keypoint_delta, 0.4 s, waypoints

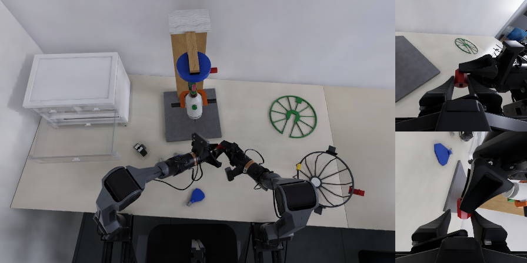R 134 984 326, -61 38 70, -25 -93 28, 43. L 105 974 316, 77 45 46, 62 -37 -69, 28. Camera 1088, 2 93 37, 100 -2 0

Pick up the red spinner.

R497498501497491503499498498 L501498501484507518519487480
